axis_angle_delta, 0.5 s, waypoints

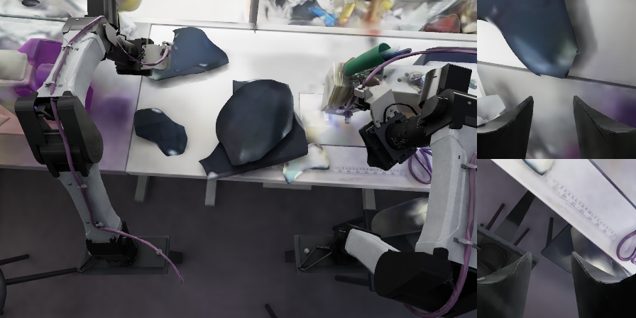R 199 -328 194, 24 20 -95, 60 -80 -2, 41. L 517 267 107, 36 -33 -87, -91 10 -41, 41. Camera -26 -10 818, 33 -1 -94, -1 -100 0

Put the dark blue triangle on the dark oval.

right position: -0.6 -1.1 0.0; rotation: -0.32 0.01 -0.95 1.6; gripper: 4.2
left position: 2.6 -2.2 -0.1; rotation: -0.01 -0.41 -0.91 10.9; gripper: 4.2
